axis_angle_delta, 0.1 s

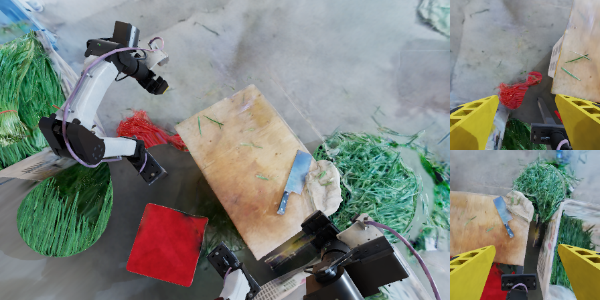R 276 -325 311, 51 -2 -86, 0 -100 3, 94. L 235 408 187, 39 5 -92, 5 -100 -3, 85. Camera 105 -113 898, 19 21 -96, 75 -66 0

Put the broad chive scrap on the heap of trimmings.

right position: 0.0 0.0 0.0; gripper: 9.4
left position: -0.8 2.9 0.4; rotation: -0.53 -0.37 0.76 2.5; gripper: 8.7
